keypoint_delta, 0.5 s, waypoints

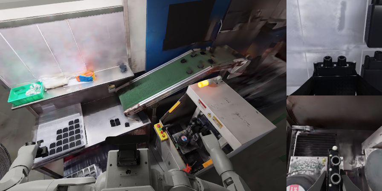R 471 1188 643, -19 70 69, 93 -11 36, 16. L -891 1301 417, 0 100 5, 94 -1 35, 48. Camera 1324, 0 76 66, 100 0 0

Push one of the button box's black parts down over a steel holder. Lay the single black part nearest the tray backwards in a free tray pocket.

R501513500516498507485501495 L500498501488501496510500505
